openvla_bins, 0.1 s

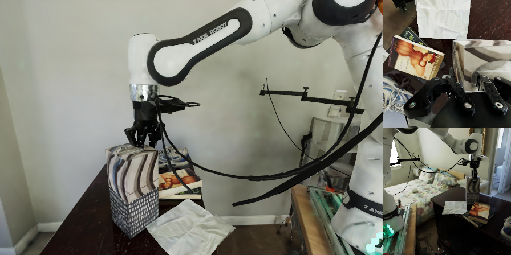R -146 80 581, -4 96 27, -64 19 -74, 38. Camera 477, 5 -96 -27

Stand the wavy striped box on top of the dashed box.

128 128 128 128 128 128 139
